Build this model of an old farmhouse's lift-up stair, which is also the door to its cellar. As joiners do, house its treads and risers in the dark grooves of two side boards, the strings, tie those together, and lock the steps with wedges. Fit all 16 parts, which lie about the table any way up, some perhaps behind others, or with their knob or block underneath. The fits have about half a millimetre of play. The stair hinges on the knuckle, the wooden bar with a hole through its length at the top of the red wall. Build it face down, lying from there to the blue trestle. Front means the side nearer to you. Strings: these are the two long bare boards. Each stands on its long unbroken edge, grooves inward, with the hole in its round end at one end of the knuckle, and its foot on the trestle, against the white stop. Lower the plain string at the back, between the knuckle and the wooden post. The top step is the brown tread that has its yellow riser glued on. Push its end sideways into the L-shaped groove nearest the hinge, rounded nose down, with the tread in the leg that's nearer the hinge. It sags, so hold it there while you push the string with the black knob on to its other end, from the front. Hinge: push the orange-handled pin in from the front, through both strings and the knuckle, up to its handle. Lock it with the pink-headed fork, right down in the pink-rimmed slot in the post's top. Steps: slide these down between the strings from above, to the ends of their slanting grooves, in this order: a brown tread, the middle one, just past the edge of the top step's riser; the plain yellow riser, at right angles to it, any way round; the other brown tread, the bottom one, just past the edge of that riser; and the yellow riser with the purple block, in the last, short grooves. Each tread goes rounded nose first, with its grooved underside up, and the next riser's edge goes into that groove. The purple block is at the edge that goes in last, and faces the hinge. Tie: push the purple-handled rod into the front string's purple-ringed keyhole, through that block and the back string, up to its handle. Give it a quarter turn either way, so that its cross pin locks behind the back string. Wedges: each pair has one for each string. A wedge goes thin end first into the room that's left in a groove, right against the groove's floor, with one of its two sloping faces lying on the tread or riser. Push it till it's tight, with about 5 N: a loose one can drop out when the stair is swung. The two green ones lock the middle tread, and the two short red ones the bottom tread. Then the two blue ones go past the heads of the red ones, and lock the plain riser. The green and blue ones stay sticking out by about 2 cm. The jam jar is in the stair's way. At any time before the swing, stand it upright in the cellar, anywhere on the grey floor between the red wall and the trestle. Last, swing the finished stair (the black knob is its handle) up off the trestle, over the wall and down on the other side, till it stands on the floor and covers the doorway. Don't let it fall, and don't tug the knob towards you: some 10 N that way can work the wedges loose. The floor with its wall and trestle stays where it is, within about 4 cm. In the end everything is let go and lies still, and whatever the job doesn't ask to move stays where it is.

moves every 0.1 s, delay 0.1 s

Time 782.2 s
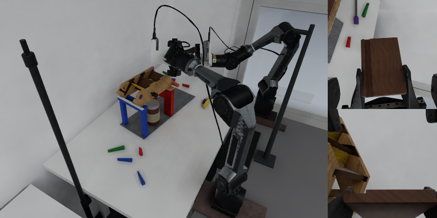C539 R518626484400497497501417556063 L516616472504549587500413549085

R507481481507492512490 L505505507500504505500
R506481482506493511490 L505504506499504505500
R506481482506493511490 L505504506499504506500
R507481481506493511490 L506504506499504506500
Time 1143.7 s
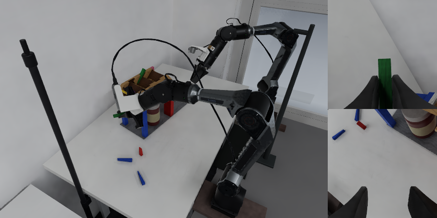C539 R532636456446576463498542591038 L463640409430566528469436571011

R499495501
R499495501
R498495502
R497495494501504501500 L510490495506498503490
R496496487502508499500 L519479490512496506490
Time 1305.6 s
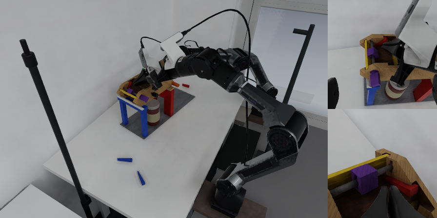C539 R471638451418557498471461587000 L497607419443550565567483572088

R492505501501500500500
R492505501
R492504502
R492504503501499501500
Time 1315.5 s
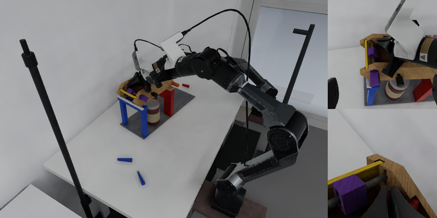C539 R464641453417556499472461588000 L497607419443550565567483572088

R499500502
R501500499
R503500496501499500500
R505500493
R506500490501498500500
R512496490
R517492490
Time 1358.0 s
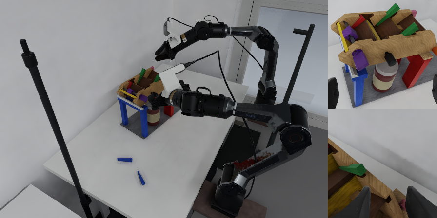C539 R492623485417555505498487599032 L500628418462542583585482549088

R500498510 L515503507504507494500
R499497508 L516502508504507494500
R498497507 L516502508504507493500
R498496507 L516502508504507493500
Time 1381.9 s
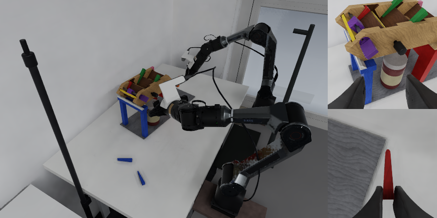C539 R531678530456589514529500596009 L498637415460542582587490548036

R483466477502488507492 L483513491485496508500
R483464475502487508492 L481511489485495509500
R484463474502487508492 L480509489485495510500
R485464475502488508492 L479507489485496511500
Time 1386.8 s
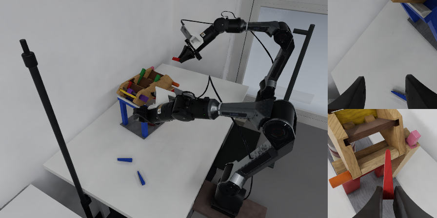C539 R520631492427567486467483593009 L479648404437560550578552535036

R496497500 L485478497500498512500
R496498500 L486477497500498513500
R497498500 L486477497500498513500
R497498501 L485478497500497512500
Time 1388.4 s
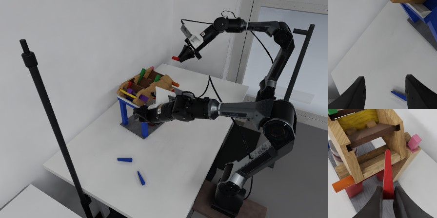C539 R519630492426566485468485593009 L479648404437560550578552535036

R500500500 L500500500500500500500
hold
L498497499
L491491496499498507500
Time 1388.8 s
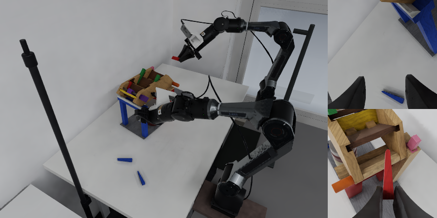C539 R519629492426566485468485593009 L482650405443564552582546534036

L489489495499498508500
L488489495499498509500
L488488495499498509500
L488488495499498509500
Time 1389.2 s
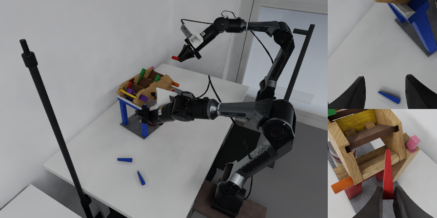C539 R519629492426565485469485594009 L482650406443564552582546533036

L488488495499497509500
L488489495498497509500
L488489494498497509500
L488488494499497509500
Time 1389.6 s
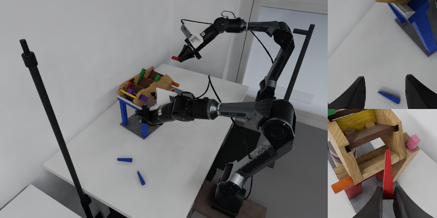C539 R519630492426565485469485594009 L482650405443564552582546534036

L488488495499498509500
L488488495499498509500
L488488495499498509500
L488488495499497509500
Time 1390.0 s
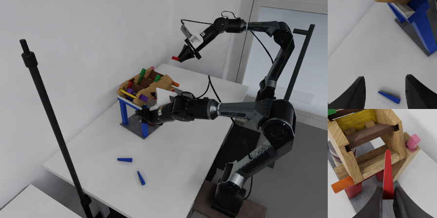C539 R519630492426566485469485594009 L482650406443564552582546533036

L488488495498497509500
L488488495498497509500
L488488495499497509500
L488487496499498509500
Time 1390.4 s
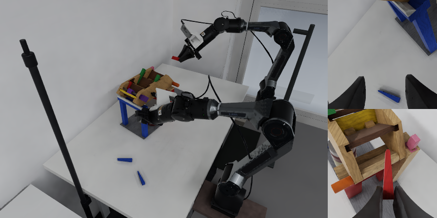C539 R519630492426566485469485594009 L482651405443564551582546534036

L488487496499498509500
L488487496499498509500
L488487496499498509500
L488487496499498509500
L488487495499498510500
L487487495499498510500
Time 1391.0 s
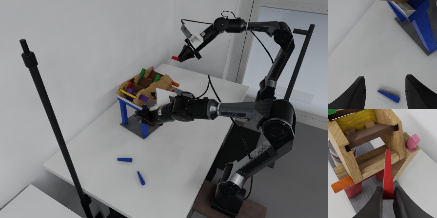C539 R519630492426566486469485594009 L482651405443564552582545534036

L487487495499498509500
L487487495499497509500
L488487495499497509500
L488487495499497509500
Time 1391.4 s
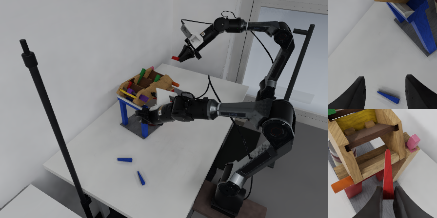C539 R519630492426566486469485594009 L482651406444564552583545534036

L487487494498497510500
L487487495498497510500
L487487495499497510500
L487486496499498510500
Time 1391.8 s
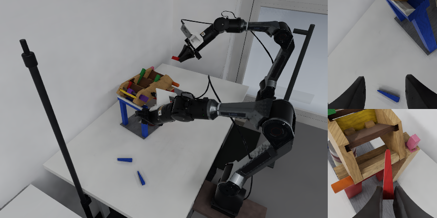C539 R519630492426566486469485594009 L482651405444564551583545534036

L487486496499498510500
L488486496499498510500
L487486496499498510500
L487486496499498510500
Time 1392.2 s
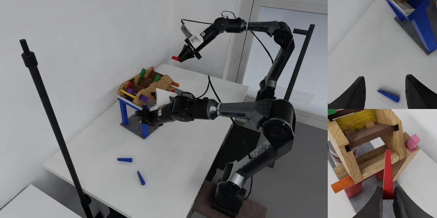C539 R519630492426566486469485594009 L482651405444564552583545534036

L487486496499497510500
L487486495499497509500
L487486495499497509500
L487486496499498510500
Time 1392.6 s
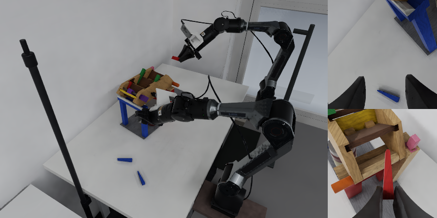C539 R519630492426566486469485594009 L482651405444564552583545534036

L487486496499498510500
L487486496499498510500
L487486495499497510500
L487486495499497510500
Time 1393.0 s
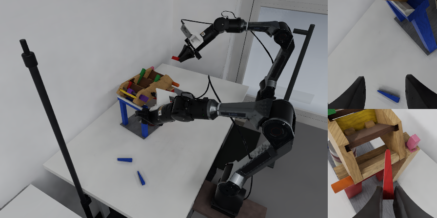C539 R519630492426566486469485594009 L482651405444564552583545534036

L487486495499497509500
L490490497499498507500
L497497499500499503500
L499499500500500501500
L497497499
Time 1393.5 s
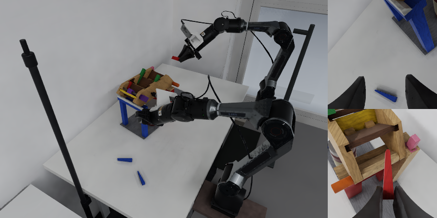C539 R519630492426566486469485594009 L483652406446566552584543534036

L493494497499499505500
L490492496499498507500
L489491496498498508500
L489491495498498508500
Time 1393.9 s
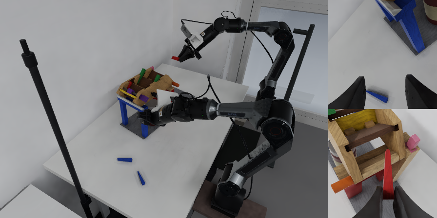C539 R519630492426566486469485594009 L485653406449567553586539533036

L489491495499498508500
L489491495499498508500
L489491495498498508500
L488491495498498508500
L488491495498498508500
L488490495498498508500
L488490495499498508500
L488489495499497508500
L488490495498498508500
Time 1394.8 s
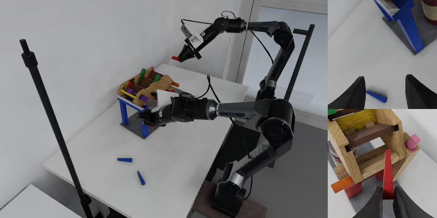C539 R519630492426566486469485594009 L485653407450568554586539532036

L488490495499497508500
L488489495499497508500
L487489495498497509500
L487489495499497509500
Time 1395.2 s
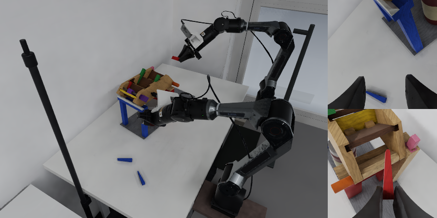C539 R519630492426566486469485594009 L485653407450568554586539532036

L487489495499498509500
L487489495499498509500
L487489495499498509500
L488490495498497508500
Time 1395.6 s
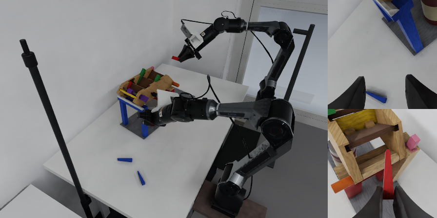C539 R519630492426566486469485594009 L485653407450567554586539532036

L488490495498497508500
L488490495499497508500
L487489495499498509500
L488489495499498509500
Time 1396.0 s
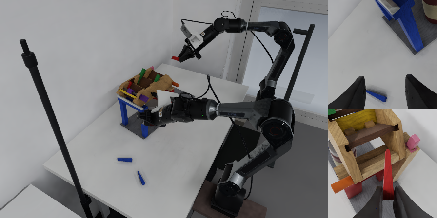C539 R519630492426566486469485594009 L485653406450568553586539533036

L488489495498498509500
L488490495498497508500
L488489495499497508500
L487489495499497508500
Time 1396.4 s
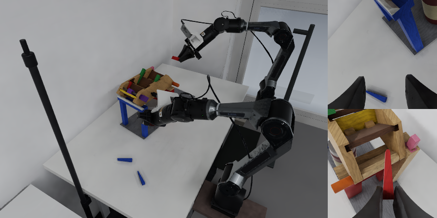C539 R519630492426566486469485594009 L485653406450568553586539532036

L487489495499498509500
L488489495499498509500
L488489496499498509500
L488489495499497508500
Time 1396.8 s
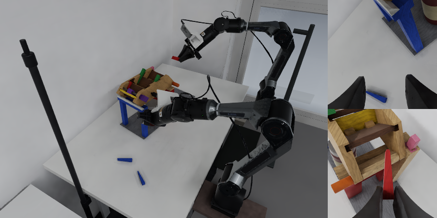C539 R519630492426566486469485594009 L485653407450568554586539532036

L488489495498497508500
L487489495499497508500
L487489495499497509500
L488489495499498509500
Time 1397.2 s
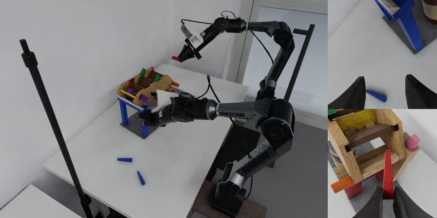C539 R519630492426566486469485594009 L485653406450568553586539533036

L488489495499498509500
L488489495499498509500
L488489495498498509500
L488490495498497508500
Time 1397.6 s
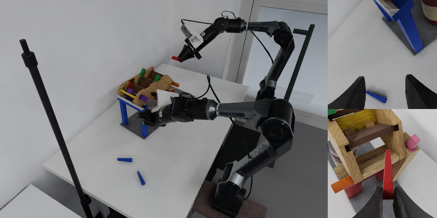C539 R519630492426566486469485594009 L485653407450568554586539532036

L488490495498497508500
L487489495499497508500
L488489496499498509500
L488489496499498509500
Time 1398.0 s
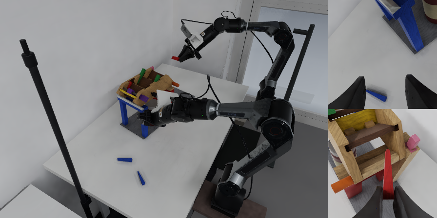C539 R519630492426566486469485594009 L485654406449568553586539533036

L488489496499498509500
L488489495499498509500
L487489495499498509500
L488489495499498509500
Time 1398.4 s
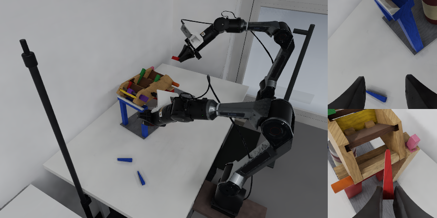C539 R519630492426566486469485594009 L485653407450568554586539532036

L488489495498498508500
L488490495498497508500
L488490495499497508500
L487489495499497509500
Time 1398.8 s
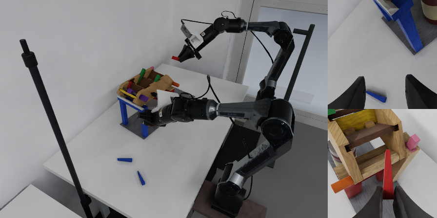C539 R519630492426566486469485594009 L486653406450568554586539532036

L487489495499497509500
L487489495499497509500
R501493494501497502492 L482486494496498513500
R501486488502495504492 L477484494494498517500
R502479482502492506492 L472480494491499522500
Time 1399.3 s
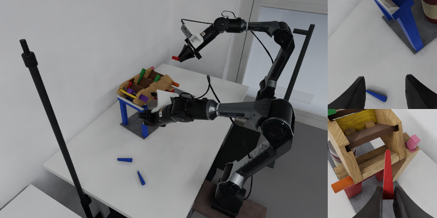C539 R519629491425565485467484593009 L485654406449568552586541531036

R503474478502490507492 L468475496490500526500
R503473477502490507492 L466468499490502529500
R504474477502490506492 L465462503491503531500
R503482484501493504492 L467456508492505533500
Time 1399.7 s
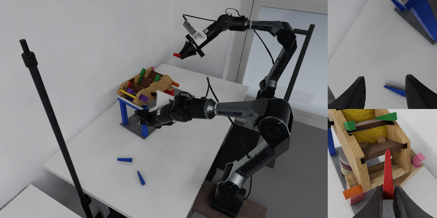C539 R520621485422560480460477589009 L478652405440565546579557522036

R502490490500496502492 L469453511493506534500
R501495494 L472449515494507534500
R500497495 L475446518495508535500
R500497496 L479443522496510535500
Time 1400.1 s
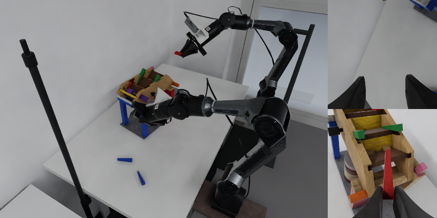C539 R521620484422559479458476588009 L473648406432558545568572511036

R500497497 L483441526497512535500
R500497497 L488439530499513535500
R500497497 L492437533499515536500
R500497496 L497436536500516536500
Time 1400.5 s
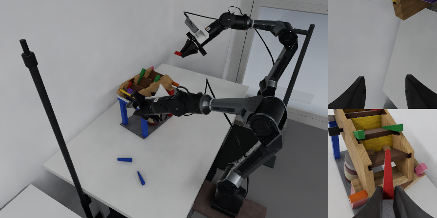C539 R521620484422559479458476588009 L468641412426546549553585499036

R500497496 L501436538500517535500
R500498497 L507437539501518535500
R500498497 L512437540502520534500
R500498497 L518438542503521533500
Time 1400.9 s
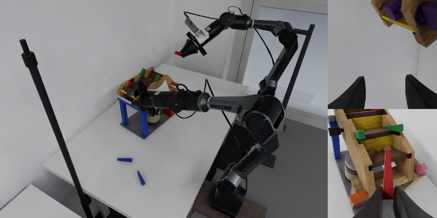C539 R521619484422559479458476588009 L467633420425534557533594487036

R500498497 L523439544504523532500
R500498497 L530441545505524530500
R500498498 L534443545505525529500
R500498499 L540446544505526527500
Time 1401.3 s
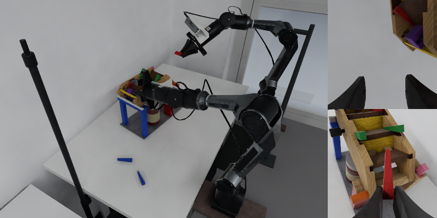C539 R521619483422559478458477588009 L470625432431521570507597478036

L544449544505527526500
L549453542505528525500
L552457541505528524500
L556460538505529522500
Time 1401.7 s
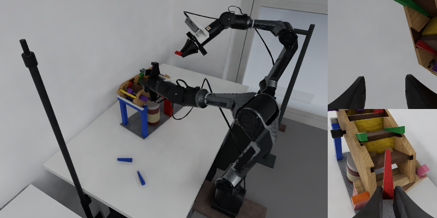C539 R521619483422559478457477587009 L477620443444512582486596476036

L558463536504529521500
L561467533504530520500
L563471531504530519500
L562474526503529516500
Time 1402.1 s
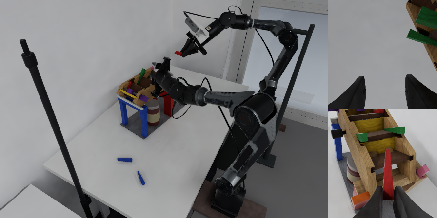C539 R521619483422558477457477587009 L488617453463508592467592478036

L558476521503527514500
L553477516504524512500
L543478511505519509500
L538479509505517507500
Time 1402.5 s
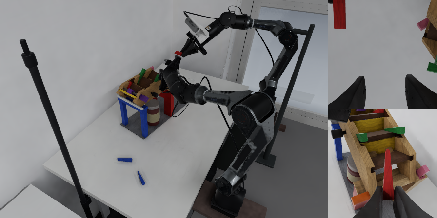C539 R521619483422558477457477587009 L498617459479508597455588483036

L536480508504515506500
L535480508504515506500
L534480507504514505500
L532479506505514505500
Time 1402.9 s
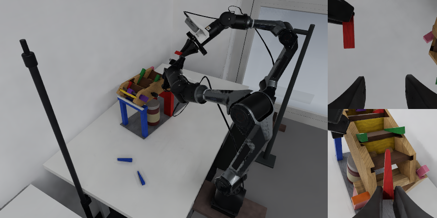C539 R521619483422558477457477587009 L502617461484509598451586484036

L531479506505513505500
L531480506505513504500
L531480505505513504500
L528479503505512504500
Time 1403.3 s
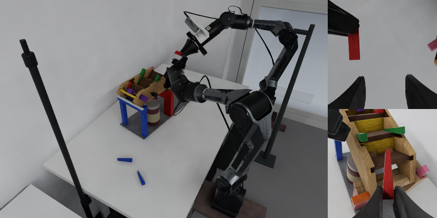C539 R521619483422558477457477587009 L505618463489510599449585486036

L525479502505511503500
L524478501505510503500
L523479500506509502500
L522479500506509502500
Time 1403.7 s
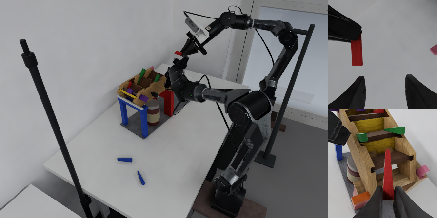C539 R521619483422558477457477587009 L506618464491510599448584487036

L522478500506509502500
L522479500506508502500
L521479500505508502500
L521479500505508502500
L520479499505508502500
L520479499505508502500
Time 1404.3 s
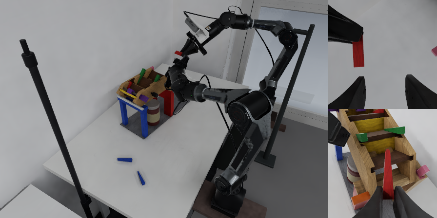C539 R521619483422558477457477587009 L507618464492510599448584487036

L520479499506508502500
L520479499506508502500
L520479499506508502500
L520479499506508502500
L520479499506508502500
L520479499506508502500
L520479499505508502500
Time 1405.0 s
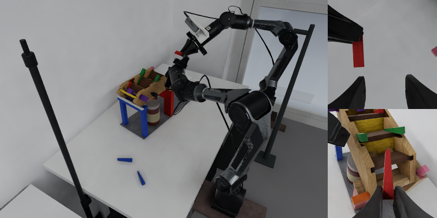C539 R521619483422558477457477587009 L507617464493510599448584488036

L518481499505507502500
L514484499504505502500
L512487499503504502500
L511487499503504502500
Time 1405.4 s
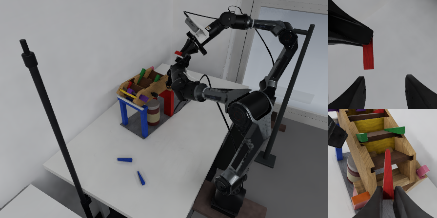C539 R521619483422558477457477587009 L509616465495508600447584491036

L510487499503503502500
L510487499503503502500
L510487499503503502500
L509487498503503502500
L509487498503503502500
L508490499502503501500
L507492499502503501500
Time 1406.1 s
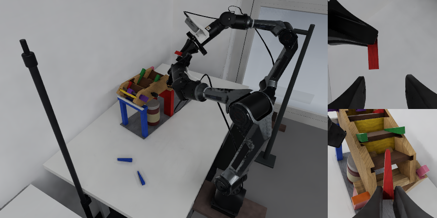C539 R521619483422558477457477587009 L510614465496507600446584492036

L507493499502503501500
L507493499502503501500
L506493499
L505494499
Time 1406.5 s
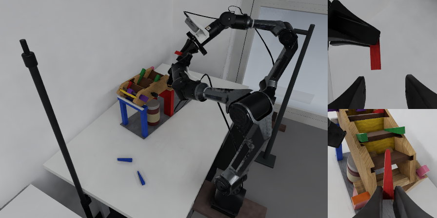C539 R521619483422558477457477587009 L510614465497507600446584493036

L505494499
L505494499
L505494499
L505494499
L504494499
L503495499
L501498499
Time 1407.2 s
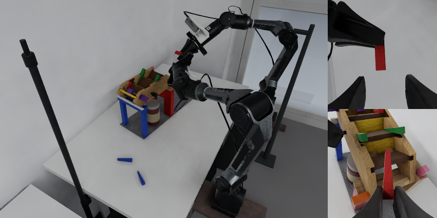C539 R521619483422558477457477587009 L511613465499505600445583495036

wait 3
L500500505
L500500510
L500500513
L497504514
